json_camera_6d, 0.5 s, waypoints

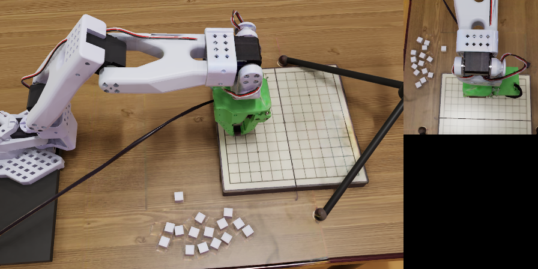R 56 -8 557, 2 45 89, -100 6 -1, 9. Camera 526, 0 -46 -89
{"arm": {"position": [0.056, -0.008, 0.557], "rotation": [0.062, 0.889, -0.455, -0.998, 0.064, -0.010], "gripper": 0.009}}

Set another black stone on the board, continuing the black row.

{"arm": {"position": [0.056, -0.006, 0.557], "rotation": [0.068, 0.888, -0.455, -0.998, 0.068, -0.016], "gripper": 0.023}}
